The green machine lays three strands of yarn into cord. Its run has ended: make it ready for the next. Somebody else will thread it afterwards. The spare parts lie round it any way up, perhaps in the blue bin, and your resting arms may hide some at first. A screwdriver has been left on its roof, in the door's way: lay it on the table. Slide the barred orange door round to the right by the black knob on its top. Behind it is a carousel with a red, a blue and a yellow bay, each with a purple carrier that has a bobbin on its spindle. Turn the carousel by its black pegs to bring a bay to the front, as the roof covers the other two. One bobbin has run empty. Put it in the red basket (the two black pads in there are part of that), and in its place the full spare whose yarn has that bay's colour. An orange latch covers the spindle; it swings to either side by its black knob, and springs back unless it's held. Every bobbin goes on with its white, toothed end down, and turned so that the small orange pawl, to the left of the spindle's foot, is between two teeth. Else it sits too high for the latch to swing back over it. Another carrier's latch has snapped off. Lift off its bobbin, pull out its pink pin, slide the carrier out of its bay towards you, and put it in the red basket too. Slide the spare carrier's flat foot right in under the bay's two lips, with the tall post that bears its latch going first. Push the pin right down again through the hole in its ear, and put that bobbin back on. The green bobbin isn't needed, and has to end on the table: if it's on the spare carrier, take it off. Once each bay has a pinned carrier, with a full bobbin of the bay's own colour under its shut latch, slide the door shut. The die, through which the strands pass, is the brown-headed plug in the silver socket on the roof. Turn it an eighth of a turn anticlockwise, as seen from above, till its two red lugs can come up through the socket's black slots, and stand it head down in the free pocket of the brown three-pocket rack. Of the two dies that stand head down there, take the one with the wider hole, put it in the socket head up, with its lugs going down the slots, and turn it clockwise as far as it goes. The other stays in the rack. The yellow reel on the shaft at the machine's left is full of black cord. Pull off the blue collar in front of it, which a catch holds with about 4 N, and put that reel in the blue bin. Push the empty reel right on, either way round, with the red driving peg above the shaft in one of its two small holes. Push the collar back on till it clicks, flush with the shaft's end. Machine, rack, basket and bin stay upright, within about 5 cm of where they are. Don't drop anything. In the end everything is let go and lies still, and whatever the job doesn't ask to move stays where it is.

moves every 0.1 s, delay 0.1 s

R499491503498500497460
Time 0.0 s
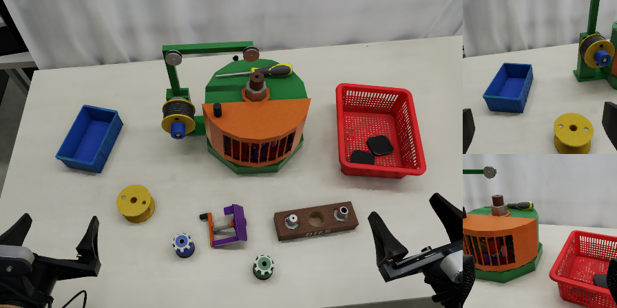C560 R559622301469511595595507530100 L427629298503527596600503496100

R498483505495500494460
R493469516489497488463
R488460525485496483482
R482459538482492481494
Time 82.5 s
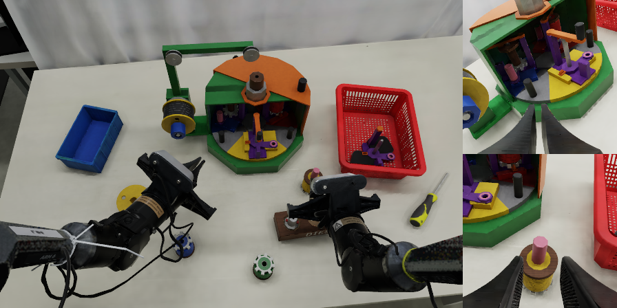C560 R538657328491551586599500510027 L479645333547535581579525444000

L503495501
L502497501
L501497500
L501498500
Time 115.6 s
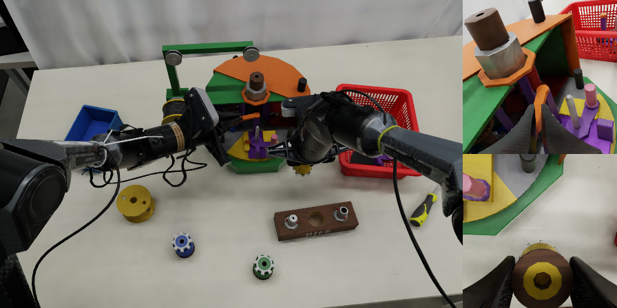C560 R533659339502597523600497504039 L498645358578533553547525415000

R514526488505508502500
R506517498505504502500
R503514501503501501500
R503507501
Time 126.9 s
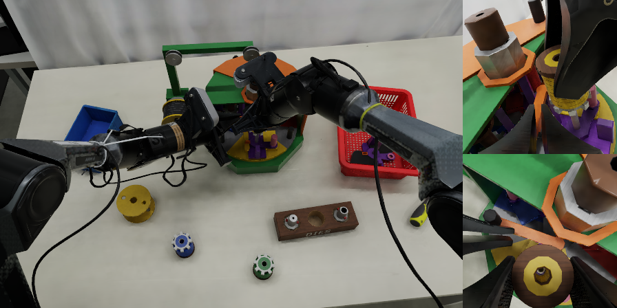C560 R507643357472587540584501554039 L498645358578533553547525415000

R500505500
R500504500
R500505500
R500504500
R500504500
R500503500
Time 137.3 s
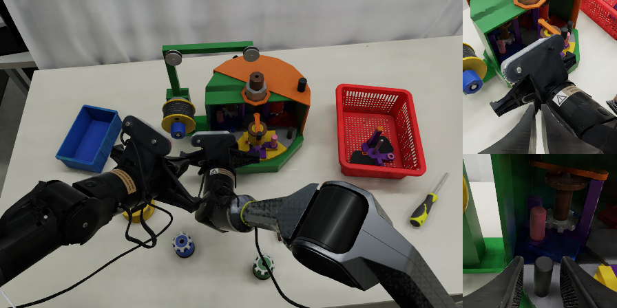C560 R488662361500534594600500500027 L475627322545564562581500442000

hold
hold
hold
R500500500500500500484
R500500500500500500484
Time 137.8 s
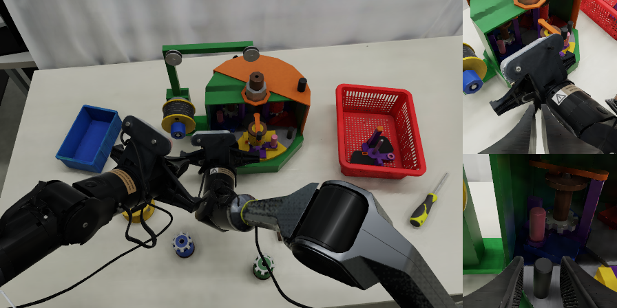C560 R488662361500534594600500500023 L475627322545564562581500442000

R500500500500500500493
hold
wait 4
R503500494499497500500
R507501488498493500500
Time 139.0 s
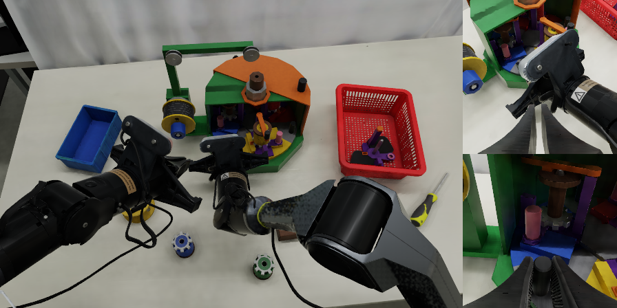C560 R491662357489537592599500511013 L475627322545564562581500442000

R526501484495496500500
R529501487496498500500
R532501490
R536501492
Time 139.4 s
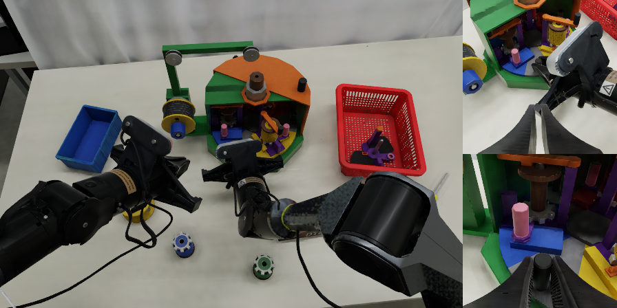C560 R497662352482542589598500519013 L475627322545564562581500442000

R538501496499503500500
R539500500500504500500
R540500504501505500500
R542500507501506500500
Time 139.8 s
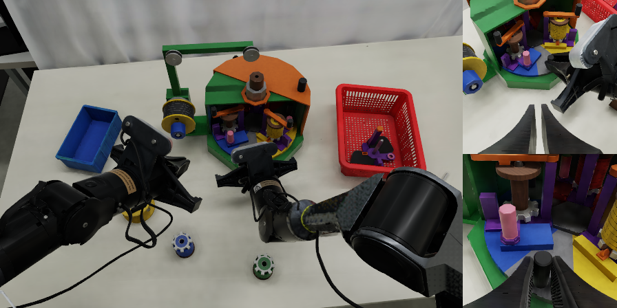C560 R503662350479543588597500524013 L475627322545564562581500442000

R547499512501507500500
R553499518501508500500
R552498522501509501500
R548497523502510501500
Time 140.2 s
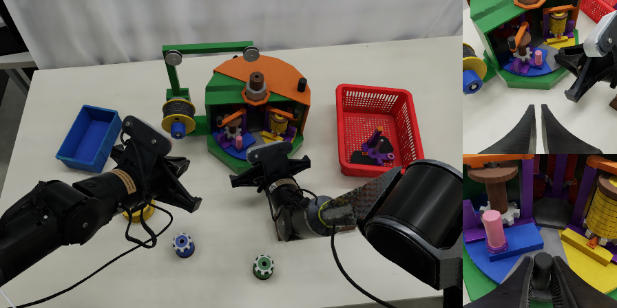C560 R512664352478544587597500525013 L475627322545564562581500442000

R543495526502508501500
R538494529503506501500
R532494529503505501500
R525494528502504501500
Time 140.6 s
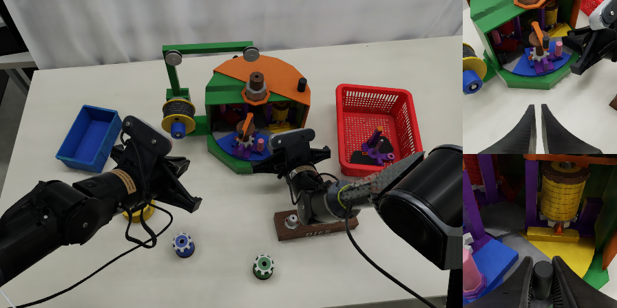C560 R521664359482545588598500520013 L475627322545564562581500442000

R517494520502504501500
R512495512502503501500
R509495507503503501500
R508495506503503501500
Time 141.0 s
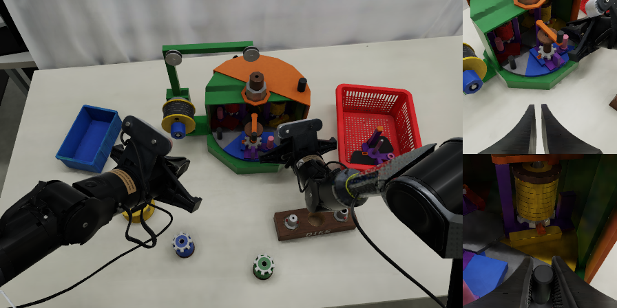C560 R525664363482545588598500520013 L475627322545564562581500442000

R508495506503504501500
R508495506503504501500
R508495506503503501500
R507495505502503501500
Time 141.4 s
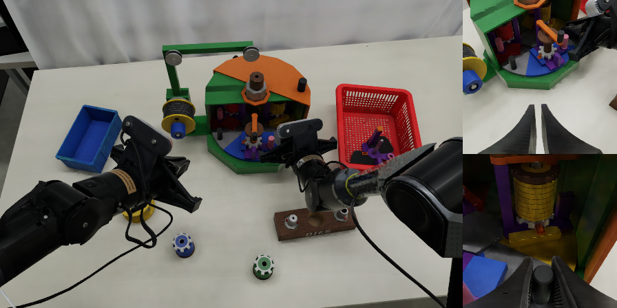C560 R525664363483544588598500519013 L475627322545564562581500442000

R506496504
R505496502
R504496502
R504496502
R504496502
R504497502
R503497502
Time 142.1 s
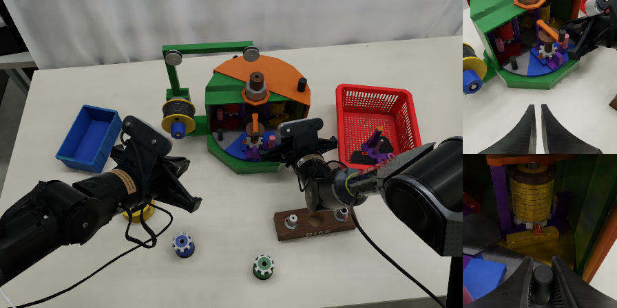C560 R525663364483544588598500519013 L475627322545564562581500442000

R503497501
R503498501
R502498501
R502498500
R502498500
R502498500
R502498500
R502498500
R502498500
R502498500
R502498500
R502498500501500500512 L508500504502502500500
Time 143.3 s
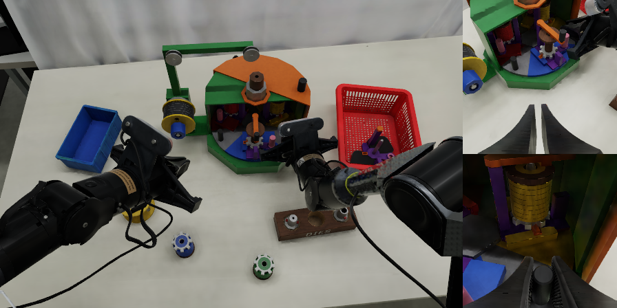C560 R525663364483544588598500518013 L475627322545564562581500442000

R502498501501500500512 L516500508504504500500
R500499499500500500506 L537501519512508499500
R496500497 L556499529519511498500
R496498491499498499500 L569504536527511501500
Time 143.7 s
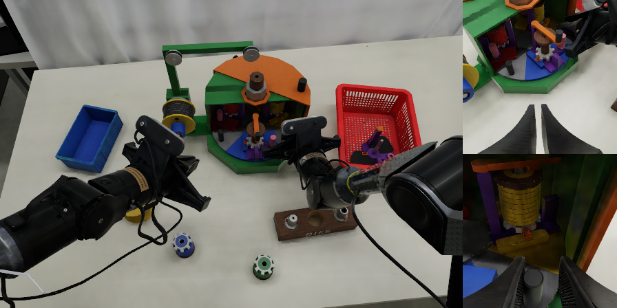C560 R527663365485543589599500516025 L481631325547562563578503438000

R496496484499497499500 L574509539532510504500
R508489474499500499500 L566520538535505509500
R519485465498502500500 L559527536536501512500
R532485464497505500500 L544521533527499509500
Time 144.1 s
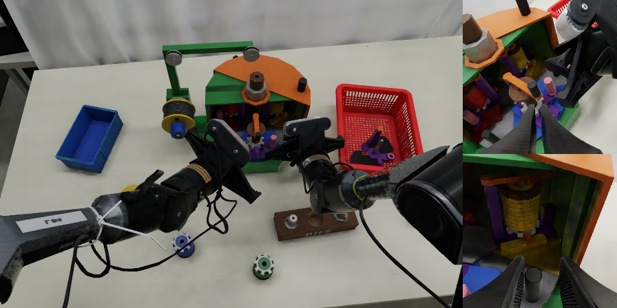C560 R529657362486540591599500516026 L503640337551545573569530434000

R538490465495507499500 L531511532517499505500
R521497472495502499500 L514500523509503500500
R508502478495499499500 L502494515506507498500
R488508485492494501500 L490493508504511498500
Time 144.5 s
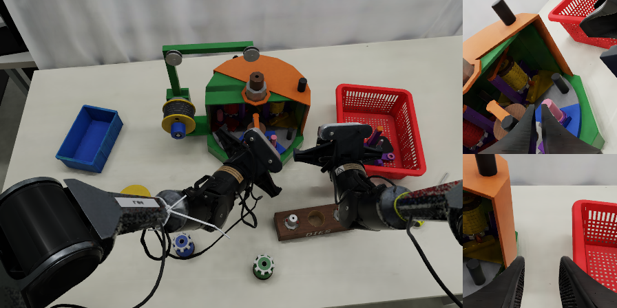C560 R545650354498538592600501502026 L512647346549537579564546439000

R473511490490490502500 L485494503503513499500
R448512489483482506500 L481494503502514499500
R428510488478475509500 L481492505502515498500
R410503480473468508500 L483491508502515498500
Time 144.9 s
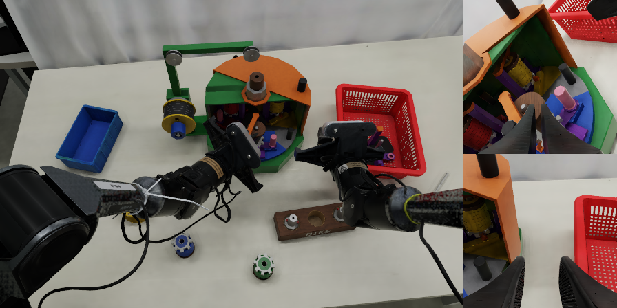C560 R541648353492544589600507505026 L506648349558536573556547432000

R403499471470464506500 L485491508502516498500
R410500470468465499500 L489491508502516498500
R422504472468467491500 L491490510502516498500
R448509485472478481500 L495491512502516498500
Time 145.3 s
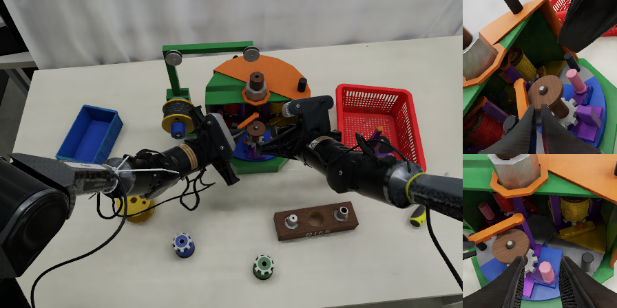C560 R515643351462562569593522531026 L499647352569536562544547424000

R475517497475489471500 L496492512502516499500
R498520503482497469500 L498492511502515499500
R510518504488501472500 L498493510501514499500
R509517496492501481500 L500493506501509498500
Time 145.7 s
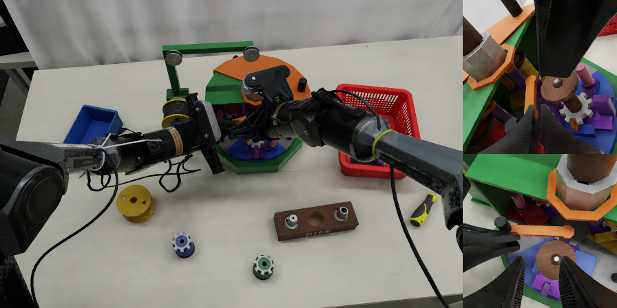C560 R506642355472582550593510536026 L497647357579536550530548417000

R505516491494499486500 L501493502501505498500
R501515488495498490500 L503493500501502498500
R499514488495497491500 L503493501
R498514488496497492500 L502493501
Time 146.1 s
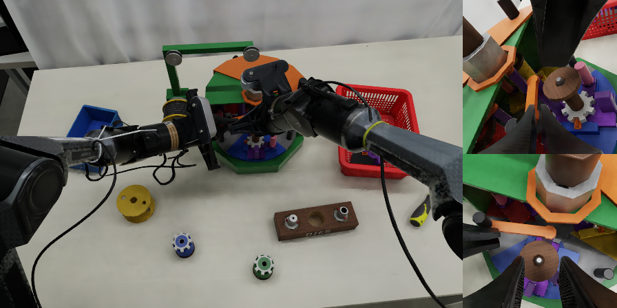C560 R508643355477584550594506534026 L496647357581536547528547416000

R498514488496497492500 L502493501
R499512490496497493500 L502494501
R501508494497498495500 L501496501
R501503497 L500497501
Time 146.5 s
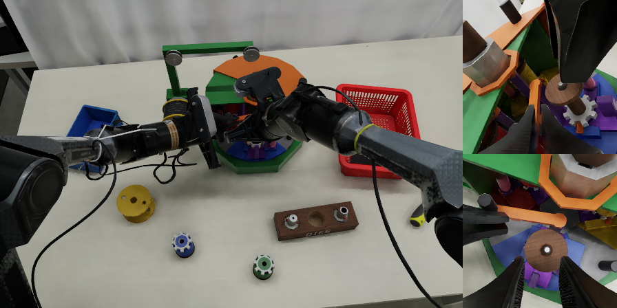C560 R507646353480586546593501537026 L497646357582534547528547416000

hold
hold
hold
hold
R500500500500500500530
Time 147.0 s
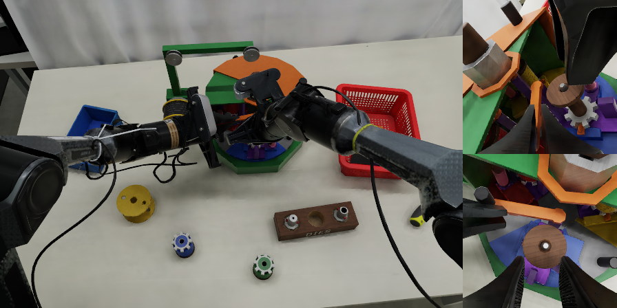C560 R508646352482587546593500537026 L497645358582534546528547416000

R500500500500500500530
R500500500500500500516
hold
hold
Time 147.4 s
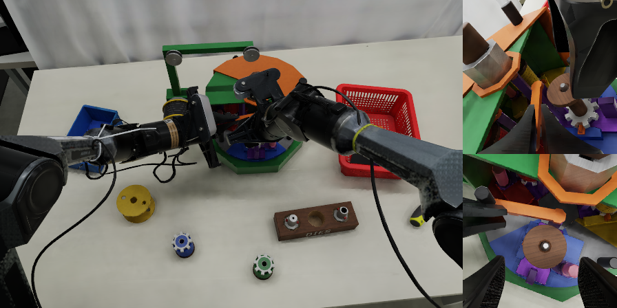C560 R508646352482587546593500537055 L497645358582534546528547416000

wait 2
R500505504499500501500
R499509508498500502500
R498516511498500502500
R497520514498501503500
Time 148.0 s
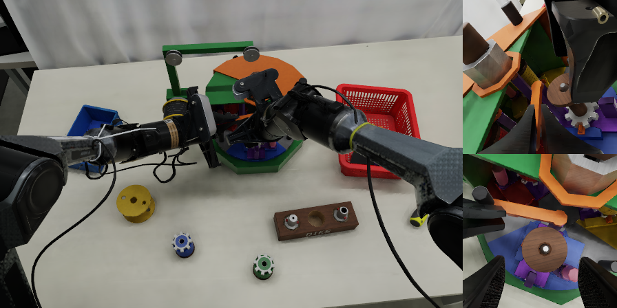C560 R508648353482588545592500539055 L497645358582534546528547416000

R496518513499501503500
R495515512500501503500
R496507508501501503500
R497502506501501503500
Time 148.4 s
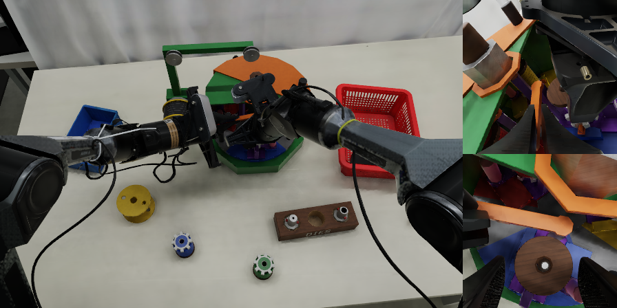C560 R507655356482589543592500539055 L497645358582534546528547416000

R499499505501502503500
R499498504501502503500
R499498504500502503500
R499499503500502503500
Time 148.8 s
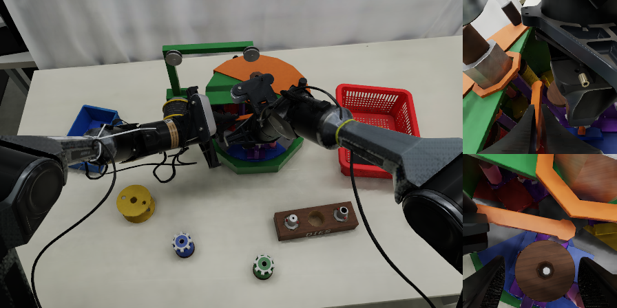C560 R506655357481588543592501539055 L497645358582534546528547416000

R499499502
hold
hold
hold
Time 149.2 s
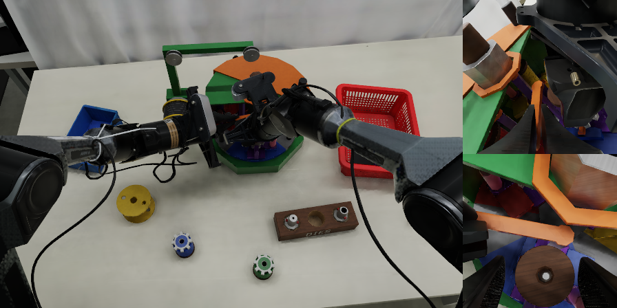C560 R506654357480588543593503538055 L497645358582534546528547416000

hold
R501501500500500500478
R501501500500500500478
R501501500500500499489
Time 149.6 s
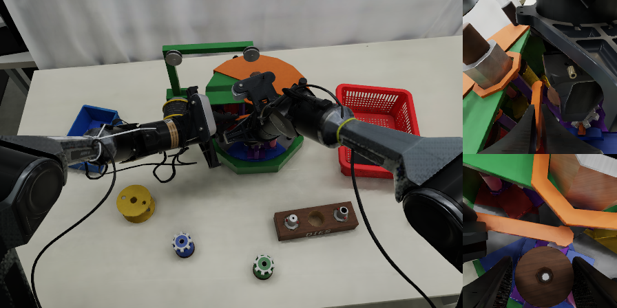C560 R506654358480588544593503537042 L497645358582534546528547416000

R500501499500500499493
R500501499500499499493
R500501499500499499493
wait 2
R500494499
R500487499
R500477500
R500468500
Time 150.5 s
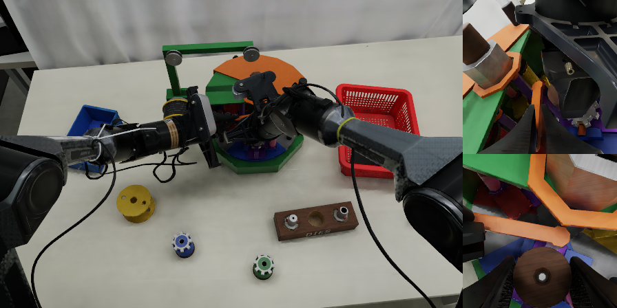C560 R506654358480588543593502537040 L497645358582534546528547416000

R500461500
R501458500
R501461500
R501466500
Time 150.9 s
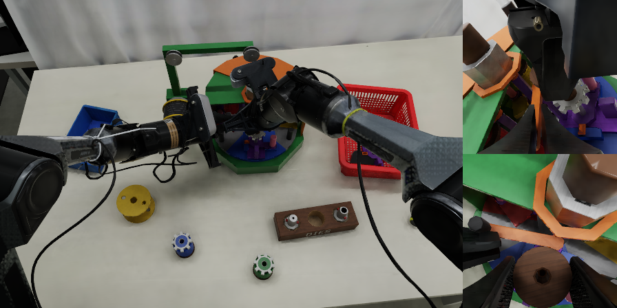C560 R506645358481588543593501538040 L497645358582534546528547416000

R501476500
R501484500
R501488500
R501489500
